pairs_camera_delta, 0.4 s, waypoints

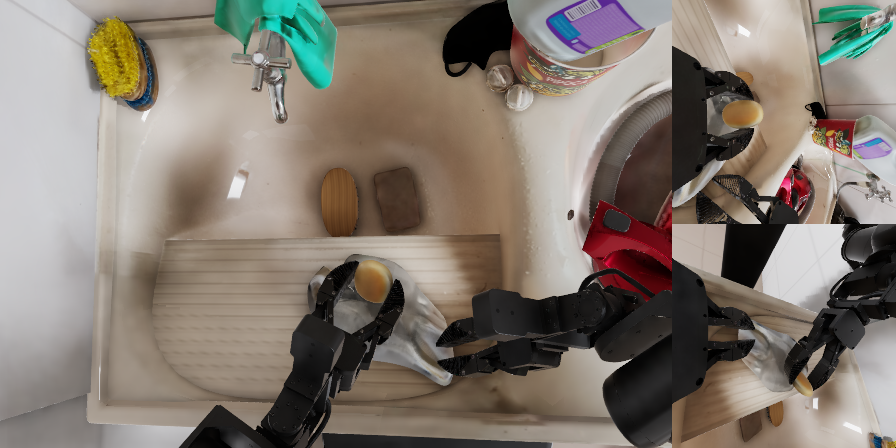R 155 176 811, -56 33 76, -2 -92 39, 18. L 51 77 812, 45 -65 62, 89 39 -24, 54. Camera 850, -16 -10 -98

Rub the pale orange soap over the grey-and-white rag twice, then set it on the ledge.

R: position x=+0 y=+0 z=+0 grip=+1 | L: position x=+26 y=+41 z=-20 rotation rx=+0.7 ry=+1.9 rz=+7.8 grip=-41
